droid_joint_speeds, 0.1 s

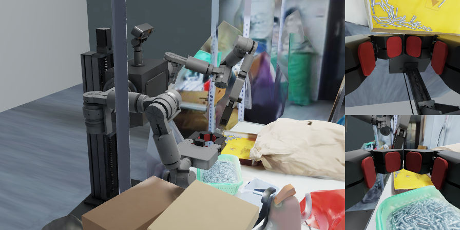R joints 1 83 -81 -77 88 -83 15, 462 -18 153, 12 99 3, 99 -12 -1, 1. L joints -162 -75 134 -82 -87 123 -73, 427 273 78, -28 -22 -94, 12 -97 19, 1. Torso joints 379. Base. Head 0 30. Camera 888 -1708 884, -33 88 -34, 94 35 0

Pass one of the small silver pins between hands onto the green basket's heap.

[0.00, 0.00, 0.00, 0.00, 0.00, 0.00, 0.00, 1.00, 0.10, -0.05, -0.22, -0.26, 0.22, 0.03, -0.43, 1.00, 0.000, 0.000, 0.000, 0.00, 0.00, 0.00]
